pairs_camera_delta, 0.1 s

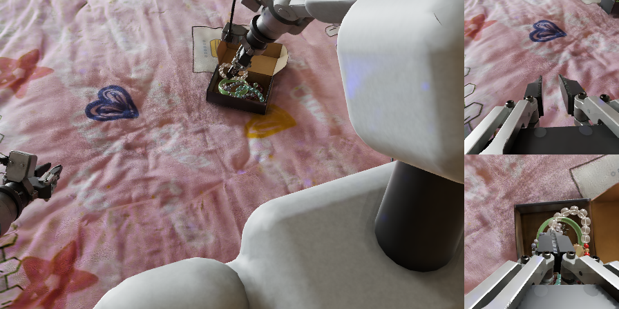R -7 -190 1264, -43 45 78, 33 -73 60, 3. L -359 27 1042, 15 -31 94, 98 16 -11, 19. Camera 1021, -1 -54 -84

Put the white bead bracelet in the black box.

R: position x=+0 y=+3 z=+6 rotation rx=+0.2 ry=+0.0 rz=+0.0 grip=-3 | L: position x=+0 y=+0 z=+0 grip=+2
